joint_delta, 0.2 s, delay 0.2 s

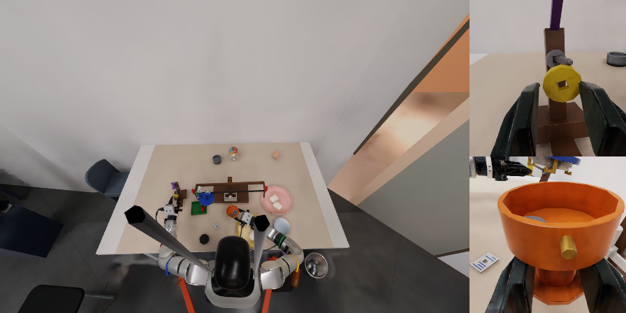R joints -43 -51 57 -6 42 -15 14, 304 18 114, 43 90 -8, 88 -40 26, 32. L joints -27 64 -52 39 -91 -48 -12, 383 363 109, 99 6 9, 6 -100 -1, 31. Camera -71 -6 1077, 63 2 -78, 3 -100 0

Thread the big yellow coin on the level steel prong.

R500500500500500500500468 L481481502533500518489469
